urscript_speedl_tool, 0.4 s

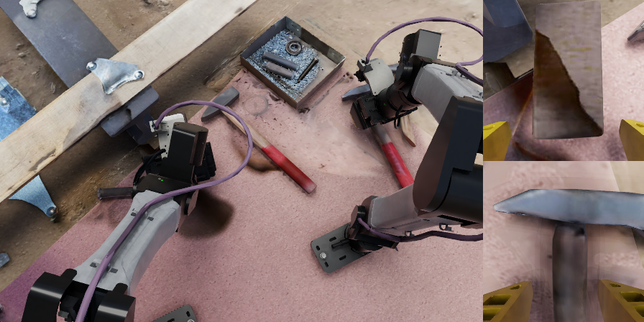R 284 777 328, -9 98 18, 92 1 38, 48. L -128 757 220, -16 84 52, 97 2 25, 79. Camera 801, 0 96 27, 100 0 0

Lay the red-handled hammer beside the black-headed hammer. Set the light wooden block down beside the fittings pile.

speedl(in_tool([-0.003, 0.002, 0.018, -0.01, 0.00, 0.00]), a=5) # right
rq_move(255) # right
speedl(in_tool([-0.008, -0.001, 0.047, -0.02, -0.01, 0.01]), a=5) # left
rq_move(149) # left
